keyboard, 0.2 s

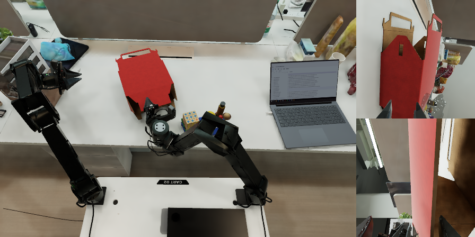R -118 745 534, -34 -1 94, -2 100 1, 61. L -432 713 657, 77 37 51, 31 -93 21, 22. Camera 869, 1 85 53, 100 -2 0

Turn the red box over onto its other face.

R> a3 r1 w7
